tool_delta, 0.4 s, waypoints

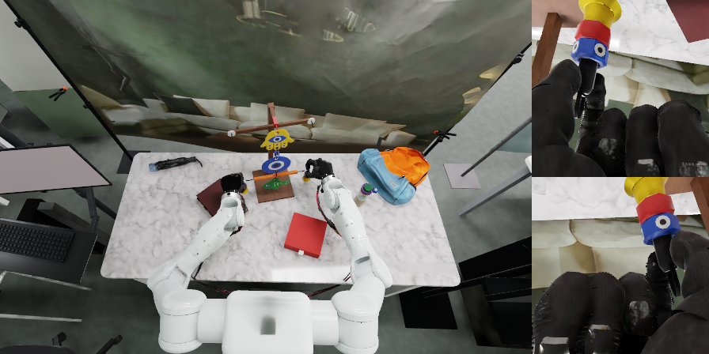R 176 1109 664, -69 71 16, -21 2 -98, 11, tips -15 -155 177, -13 -164 170, -14 -128 91, -2 -131 77, 6 -133 70. L -113 1111 603, 59 71 38, -55 0 84, 10, tips -25 155 191, -10 159 185, -29 126 96, -17 127 82, -2 122 75. Camera 1291, -1 87 49, 100 1 0

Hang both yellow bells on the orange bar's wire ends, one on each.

R488510515503499499489t499501500i500499500r500500500 L490497512507500504490t499499500i499501501l500500500
